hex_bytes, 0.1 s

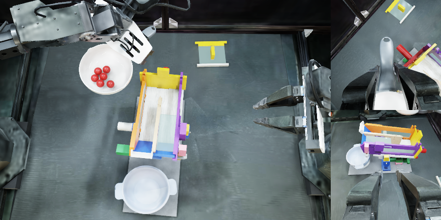R 173 562 198, -87 48 10, 11 -1 99, 20. L -70 603 388, 31 86 40, 71 7 -70, 22. Camera 868, -1 94 35, 100 1 0

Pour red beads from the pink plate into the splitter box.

800800800800800800A548688FE7C77C180F88EFFF
